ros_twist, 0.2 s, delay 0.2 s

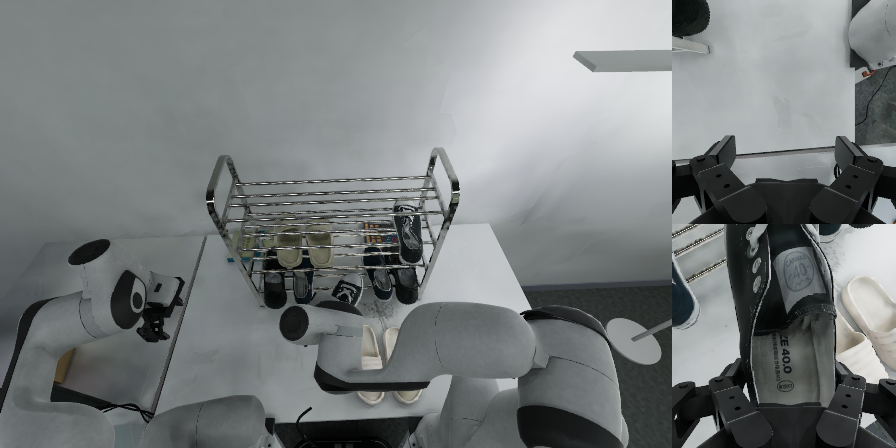R 263 30 238, 32 -19 -93, -49 -87 1, 66. L 244 452 368, 1 -3 -100, -100 6 -1, 85. Camera -81 -4 1135, 65 1 -76, -1 -100 -2

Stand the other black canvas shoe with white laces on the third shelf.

right_twist: {linear: {x: -0.009, y: -0.127, z: 0.201}, angular: {x: -0.01, y: -0.10, z: 0.37}}
right_gripper: {position: 0.027}
left_twist: {linear: {x: 0.000, y: 0.000, z: 0.000}, angular: {x: 0.00, y: 0.00, z: 0.00}}
left_gripper: {position: 0.085}
